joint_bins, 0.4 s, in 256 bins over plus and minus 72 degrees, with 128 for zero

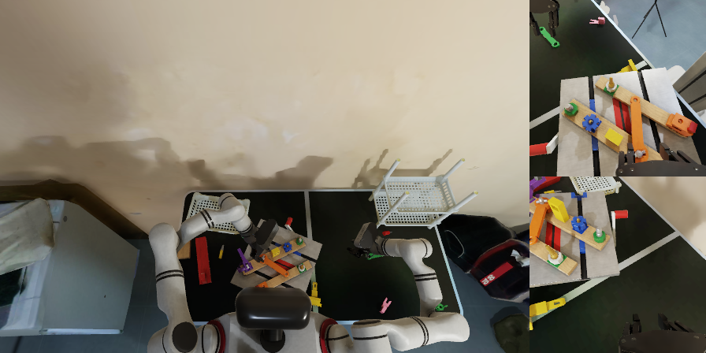R joints 10 70 -87 -91 -98 -80 -232, 344 -333 152, 30 33 -90, 84 -53 9, 31. L joints -76 -82 136 70 71 78 -110, 298 23 190, -21 -32 -92, -85 53 1, 42. Camera -12 21 1329, 50 0 -87, 0 -100 0

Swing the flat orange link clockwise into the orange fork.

128 128 128 128 128 128 128 128 110 117 136 136 140 125 98 138
